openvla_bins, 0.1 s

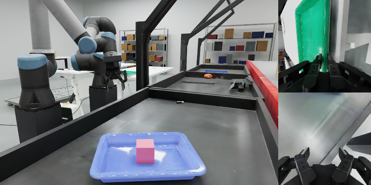R -124 -18 990, 15 98 -9, -97 13 -20, 70. L -265 -223 2029, 36 47 81, -30 88 -38, 12. Camera 370, 0 -97 -23

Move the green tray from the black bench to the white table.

128 128 128 128 128 128 209 128 130 128 128 128 128 1
